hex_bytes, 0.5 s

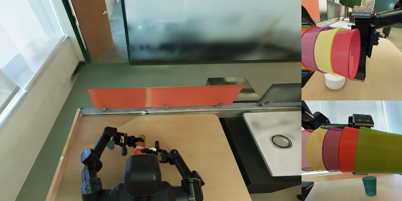R -93 1204 448, -99 -12 6, -12 99 -11, 107. L -72 1219 543, 89 46 0, -46 88 -14, 76. Camera 1415, 0 77 64, 100 -1 0

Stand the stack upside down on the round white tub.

8047FF8237F68047FD69480080080080080080068F
